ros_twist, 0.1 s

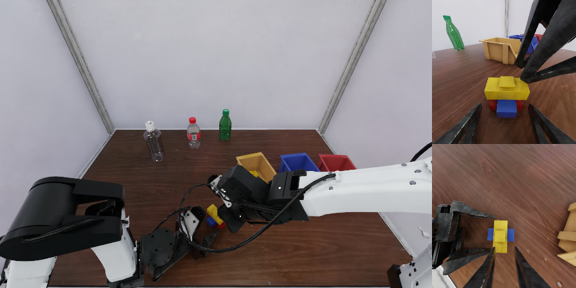R 204 -19 83, 39 41 -83, 72 -69 -1, 30. L 198 27 32, 68 -71 -21, -72 -69 0, 72. Camera -80 6 575, 77 0 -63, 0 -100 0

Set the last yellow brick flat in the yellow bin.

right_twist: {linear: {x: -0.005, y: 0.009, z: -0.008}, angular: {x: 0.04, y: -0.01, z: -0.02}}
right_gripper: {position: 0.029}
left_twist: {linear: {x: 0.000, y: 0.000, z: 0.000}, angular: {x: 0.00, y: 0.00, z: 0.00}}
left_gripper: {position: 0.072}
